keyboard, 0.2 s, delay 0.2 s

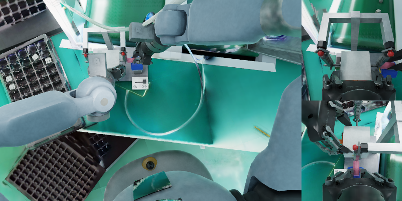R -55 1004 323, -38 93 0, -3 -1 100, 15. L -138 1008 304, -2 86 51, 100 0 3, 72. Camera 1129, 0 98 18, 100 0 0

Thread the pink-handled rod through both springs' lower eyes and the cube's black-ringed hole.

R> z13 L> x12
